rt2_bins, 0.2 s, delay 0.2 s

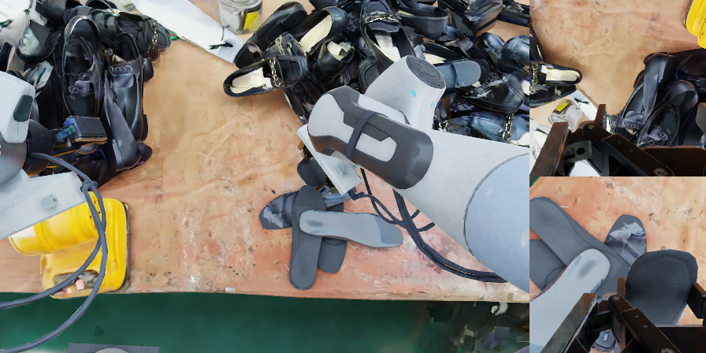R 423 -102 164, -8 38 -92, 77 61 18, 59. L 355 287 381, 46 -11 -88, -34 89 -30, 87. Camera 69 -18 952, 40 2 -92, 4 -100 0

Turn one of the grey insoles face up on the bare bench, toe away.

0 127 124 138 145 129 126 142 131 106 126 113 130 137 1
